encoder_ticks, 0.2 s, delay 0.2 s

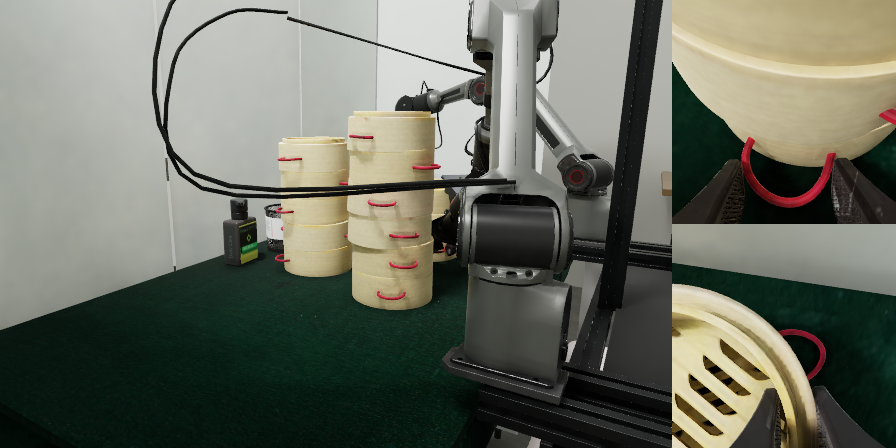R joints -18 136 -118 17 54 -38, 556 -432 100, 45 11 -89, 22 -98 -1, 15. L joints -71 122 -56 -59 -26 36, 226 -108 32, 57 -46 -69, -64 -77 -2, 41. Camera -106 773 289, 53 -82 -22, -84 -54 0
1844,3596,707,2240,2662,1612,15,1242,3432,1407,1376,1757,2455,41

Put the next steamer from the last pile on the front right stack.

1866,3452,815,2242,2693,1619,0,1242,3432,1407,1376,1757,2455,0
